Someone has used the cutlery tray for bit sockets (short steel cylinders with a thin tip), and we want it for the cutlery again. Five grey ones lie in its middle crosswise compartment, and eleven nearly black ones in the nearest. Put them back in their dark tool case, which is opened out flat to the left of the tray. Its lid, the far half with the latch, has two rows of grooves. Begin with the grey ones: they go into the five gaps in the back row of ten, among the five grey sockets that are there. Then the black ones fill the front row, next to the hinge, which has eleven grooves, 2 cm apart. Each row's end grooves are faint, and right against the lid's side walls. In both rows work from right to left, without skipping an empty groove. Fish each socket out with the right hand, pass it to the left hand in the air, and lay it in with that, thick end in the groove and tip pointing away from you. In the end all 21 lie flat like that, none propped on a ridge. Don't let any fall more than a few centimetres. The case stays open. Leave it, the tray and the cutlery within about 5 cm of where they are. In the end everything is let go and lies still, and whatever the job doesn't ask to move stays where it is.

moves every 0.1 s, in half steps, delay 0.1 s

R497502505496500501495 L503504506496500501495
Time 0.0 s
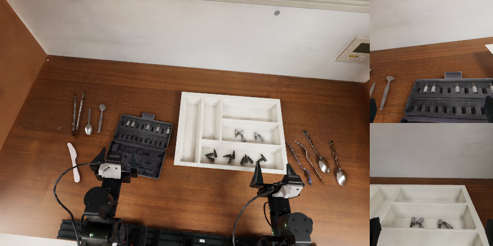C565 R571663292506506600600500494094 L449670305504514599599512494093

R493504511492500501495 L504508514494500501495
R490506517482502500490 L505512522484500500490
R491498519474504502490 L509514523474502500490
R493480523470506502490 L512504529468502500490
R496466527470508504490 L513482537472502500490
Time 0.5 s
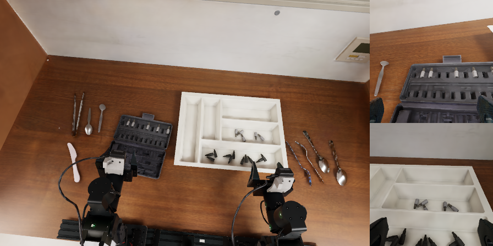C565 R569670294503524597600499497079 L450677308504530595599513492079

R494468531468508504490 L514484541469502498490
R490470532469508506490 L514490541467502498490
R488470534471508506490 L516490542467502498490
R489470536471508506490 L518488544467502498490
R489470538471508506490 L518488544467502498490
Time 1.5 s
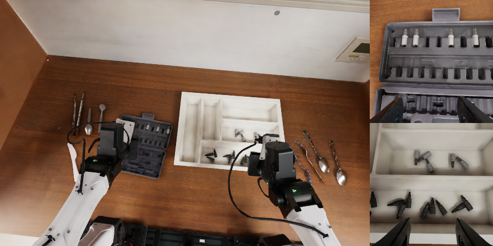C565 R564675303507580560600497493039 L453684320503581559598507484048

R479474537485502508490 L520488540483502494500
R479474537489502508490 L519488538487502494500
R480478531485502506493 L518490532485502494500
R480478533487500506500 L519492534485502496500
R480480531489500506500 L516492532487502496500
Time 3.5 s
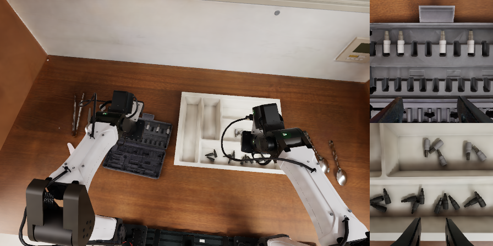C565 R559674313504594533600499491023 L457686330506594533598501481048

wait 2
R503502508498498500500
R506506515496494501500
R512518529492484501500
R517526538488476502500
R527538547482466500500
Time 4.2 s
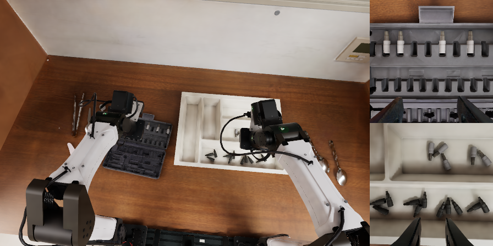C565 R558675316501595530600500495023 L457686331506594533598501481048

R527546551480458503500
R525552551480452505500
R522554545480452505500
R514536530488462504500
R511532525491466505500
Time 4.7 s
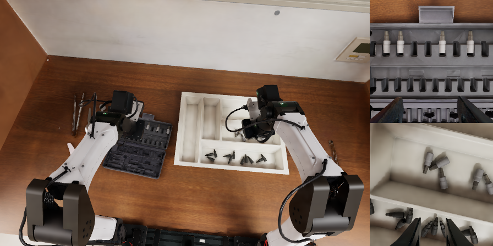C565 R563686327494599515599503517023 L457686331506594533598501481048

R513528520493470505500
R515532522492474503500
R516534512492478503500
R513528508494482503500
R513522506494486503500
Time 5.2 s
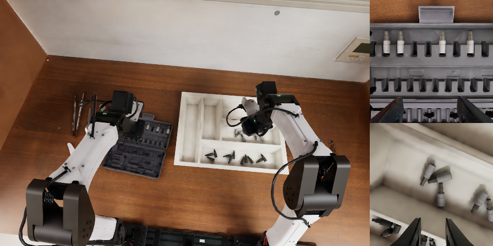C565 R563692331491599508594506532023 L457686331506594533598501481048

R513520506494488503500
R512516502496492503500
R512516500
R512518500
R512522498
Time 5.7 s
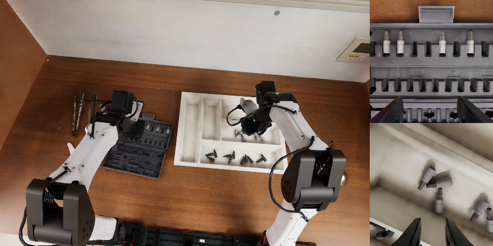C565 R564694332490599506592508537023 L457686331506594533598501481048

R512520496
R512516496
R511516494
R511514494
R511514494
R511514494
R511514492
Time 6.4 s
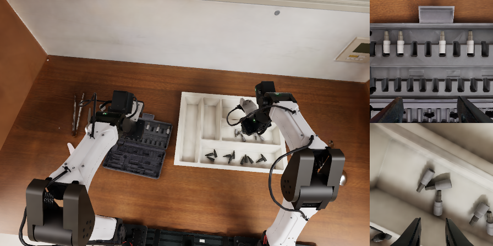C565 R564695333489599506592508538023 L457686331506594533598501481048

R505514491
R501510490
R499508494
R499504496
hold
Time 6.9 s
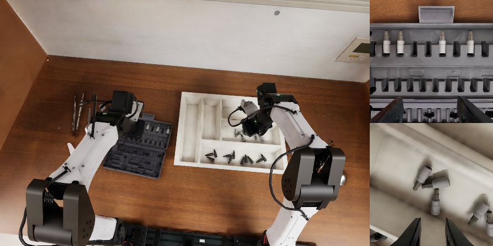C565 R565697332489599505592509538023 L457686331506594533598501481048

hold
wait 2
R502508500498502500500
R502520500496502499500
R502534500492504499500
R504542497492504499500
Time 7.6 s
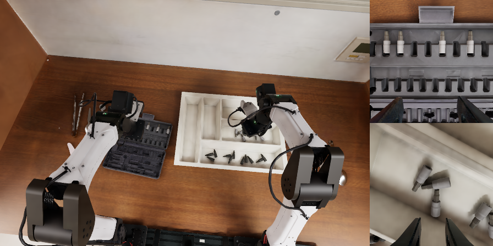C565 R565699332489599503592509538023 L457686331506594533598501481048

R504536499494504499500
R502528500494504499500
R502522500494504499500
R500520502
R501508504
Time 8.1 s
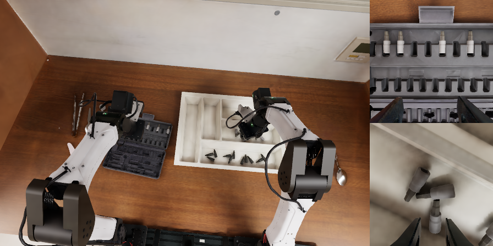C565 R565706331489599498592511537023 L457686331506594533598501481048

R501506506
R499510504498504498500
R500510502
R500510500
R499504504
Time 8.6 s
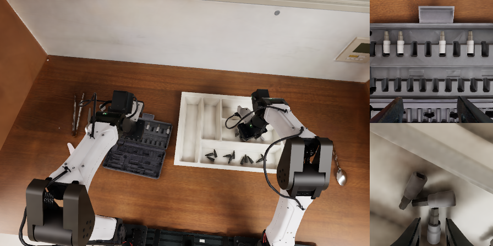C565 R565709331489599496592512537023 L457686331506594533598501481048

R499502504
R499504504
R499504504
R499504504
R499504504
R499504504
R498504502
R500504502
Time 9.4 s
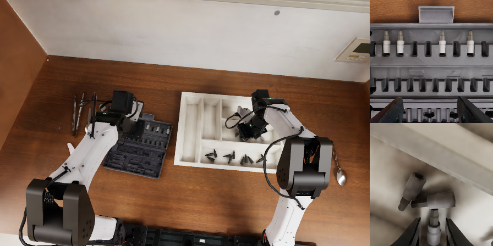C565 R565709331489599496593512535023 L457686331506594533598501481048

R500504502
R502504502
R502504502
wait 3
R500502500498498500495
R500502500498498500495
R500502500498498500490
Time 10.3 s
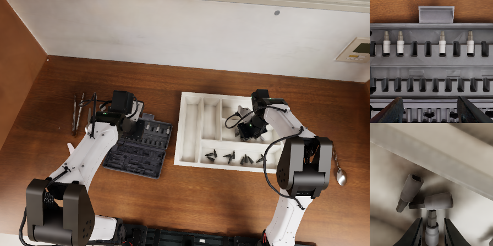C565 R565709331489599497593511535019 L457686331506594533598501481047

R498502500498500500491
R498502498498500502493
R497502496498500502495
R497502496498500502495
R495500497498500502495
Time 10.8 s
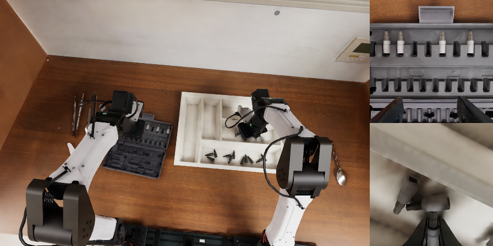C565 R566710332490599497593510535011 L457686331506594533598501481047

R495502497498500502505
R498502498
hold
hold
R495502497
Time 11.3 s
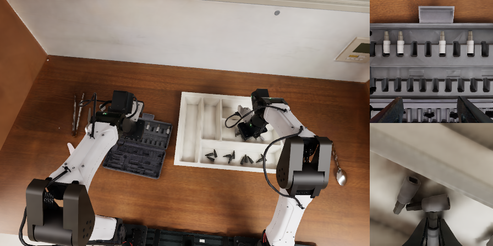C565 R566710332490599497593510535011 L457686331506594533598501481047

R495502497
R497500496
R497502496
R497502496
R495502497
R498502498
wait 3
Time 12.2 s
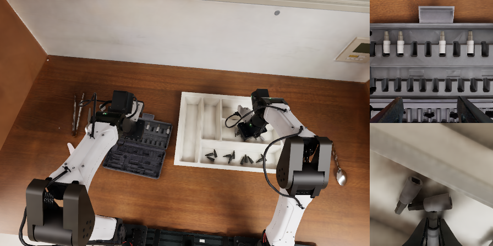C565 R565710332489599497593512534011 L457686331506594533598501481047

R502492500502500498500 L510496499500502498511
R503482504504500499500 L518492498502506498511
R501460508510500499500 L532486496505516493506
R502436512516500498500 L540482495511526490500
R502408514522500499500 L548478494515534488500
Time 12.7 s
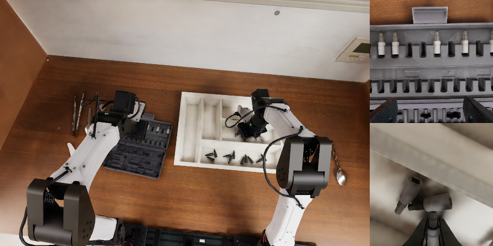C565 R565710332489599497593512534011 L459686331508594534597500478058

R500378516528500498500 L553480489516540486500
R500376516530500498500 L544496480509534489500
R480384513523502509500 L547502475508538487500
R456400504513502518500 L551500477510542486500
R436410503508504529500 L559496474514548484500
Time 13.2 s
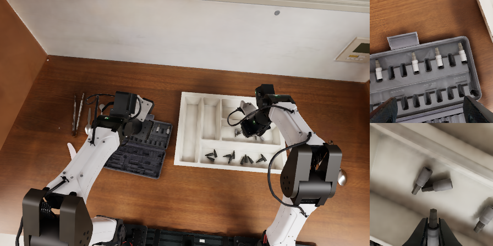C565 R564699331486599501593513535011 L467681332522588542591497459058

R422404517511506535500 L563494473514550484500
R413408516509508539500 L565496471514550484500
R411412514510508541500 L565496473514552484500
R411418510506508544500 L565496471516552484500
R410420506504508544500 L565494471516552484500
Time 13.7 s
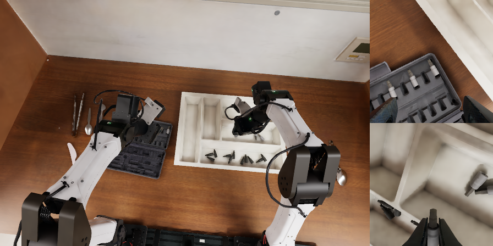C565 R550692330464593497589535530011 L478678331541580543576496435058

R408422506504508544500 L566496469516552484500
R408426504502508544500 L566496469516552482500
R407430502500508544500 L564502469514554482500
R409434500500508544500 L564506469512554484500
R411440498498508545500 L566512469512554484500
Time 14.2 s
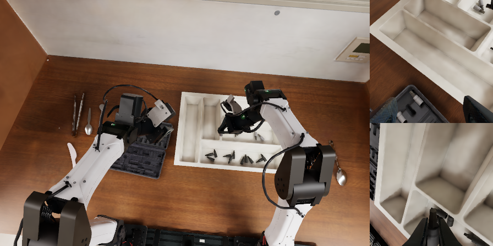C565 R535686329441581495578558523011 L489674330560569539553501415058

R416446489495506541500 L563510473512552484500
R440452488496506531500 L547506477508540487500
R448454489496504527500 L544502484510536486500
R453456492497504525500 L545496490512534486500
R457458494501502522500 L541496490510532486500
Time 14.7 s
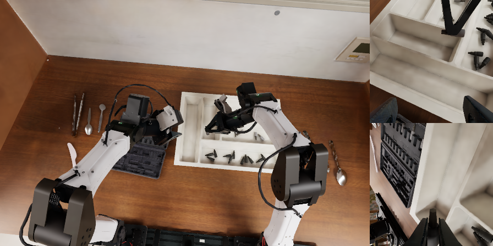C565 R523683328425566494565574517011 L498675328573563528531506405058

R460464489500502518500 L537498491507528489500
R466466490502502514500 L533498491507524489500
R471464492501502510500 L531498494505520491500
R473460494503502510500 L527500492505518491500
R475462495505500507500 L525502495503514494500
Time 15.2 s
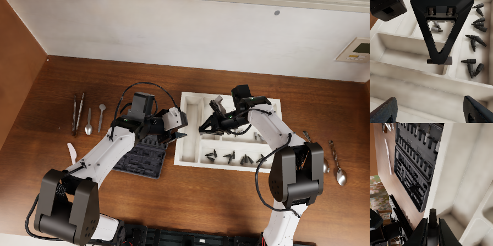C565 R517683328420559493558580513011 L503674327578558521519510402058

R477464493507500505500 L525504495501510494500
R477466495508500503500 L526506496499508494500
R483466494508500503500 L520506495497506494500
R489462495508500503500 L513508494495506497500
R494460497508500503500 L509506495495504497500
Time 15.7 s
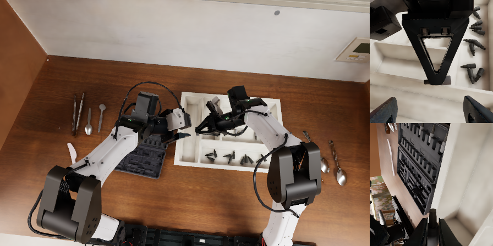C565 R514684327419558493557581512011 L506674327580557520515512402058

R494460499510500503500 L508506497495504497500
R494458499510498503500 L507506495495504497500
R494460499510498503500 L507506495495504497500
R494460499510498503500 L507504495495504497500
R494462499510498503500 L506502497
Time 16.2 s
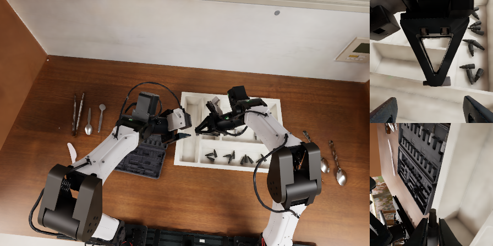C565 R514683327419558493557581512011 L507675327580557518515511402058

R496472499506500501500
R498488500
hold
hold
hold
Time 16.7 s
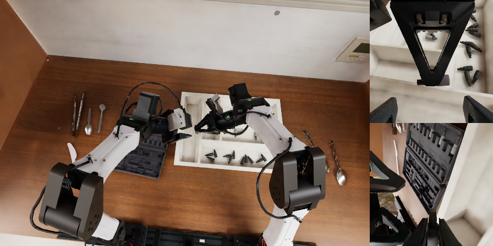C565 R513678327418557495556582516011 L507675327581556517514510401058

hold
L508506499498498500500
L516510500496494499500
L522514499494492499500
L518524498490490501500
L509530495488488504500
L503534495489490506500
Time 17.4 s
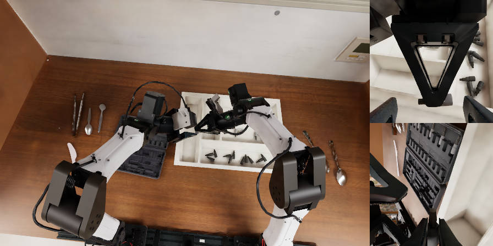C565 R513678327418557495556582515011 L512674328583553518515511402058

L501538494491492505500
L499538494491492505500
L499536492491494505500
L499536490493494507500
L497536492493496507500
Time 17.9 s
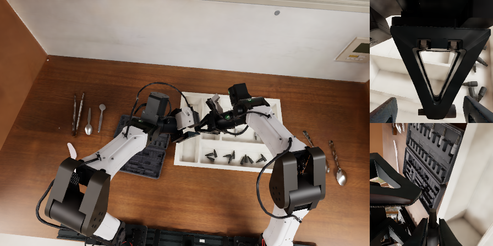C565 R513678327418557495556582515011 L515675328583553519517509402058

L495534493493496507500
L493532493493496505500
L493526493495496505500
L493522493497496505500
L493522491497496505500
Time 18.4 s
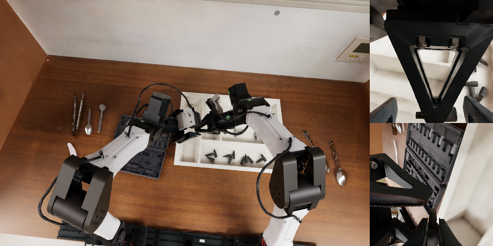C565 R513678327418557495556582515011 L516677328582553519517508402058

L491522491495496505500
L491520491495496505500
L493512495
L495508497
hold
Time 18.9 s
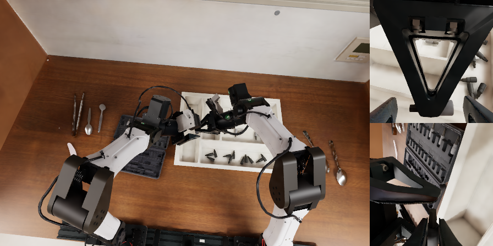C565 R513679327418557495556581515011 L515679328581555519519506402058

hold
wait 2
L500498500502500500495
L500496500502500500495
L500496500502500500490
L500494500502500500490
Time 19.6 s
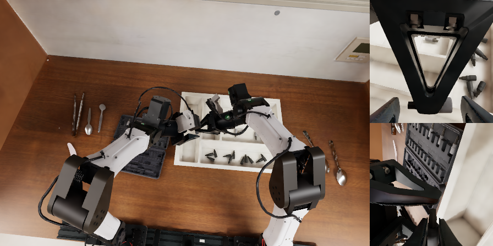C565 R513679327418557495556581515011 L514680327581556519519506402052

L500494500502500500490
L500494500502500500490
L500494500502500500490
L500494500502500500490
L502494500502500500490
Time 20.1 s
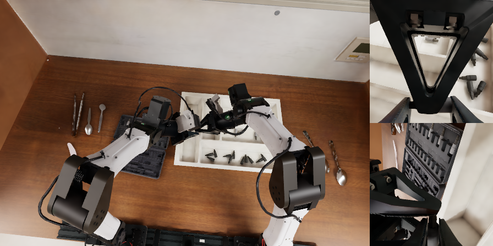C565 R513679327418557495556581515011 L514680327581556519519506402034

L500494500502500500495
L500494500502500500495
L500494500502500500495
L500496502502500500505
L502496502
L502496500
L502496500
L502496500
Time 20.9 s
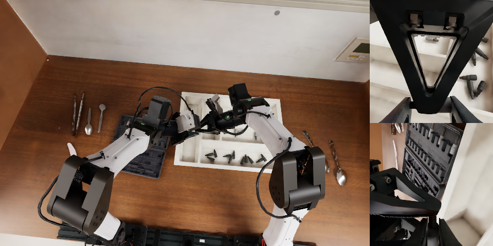C565 R513679327418557495556581515011 L514680327580556520519506402034

hold
hold
hold
R500500500500500500514
R500500500500500500511
R500500500500500500505
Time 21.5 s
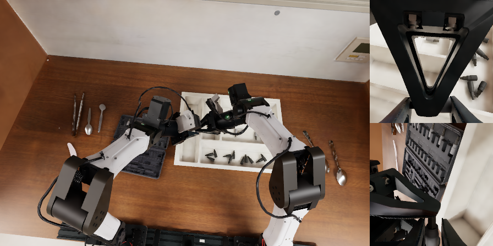C565 R513679327418557495556581515019 L515679327580556520519507402034

L498504500
L498506500
L498506502
L498506502
R512492500 L492508501
R524484501 L486512502
R543484504507492495500 L480518503497502505500
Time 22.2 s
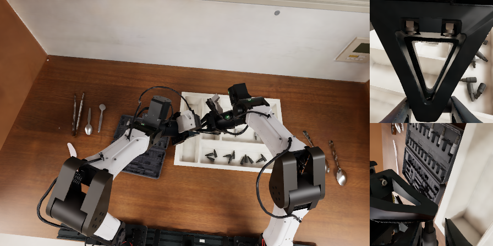C565 R513678327418557494556581514022 L515679327581555520519508402034

R560488512517484492500 L471522506497504510500
R571500519528474484525 L465524511498506518500
R571510519534466479525 L466518521503508522500
R569516517537458477512 L468512533508510527500
R571518517539456475500 L465518537510510531500
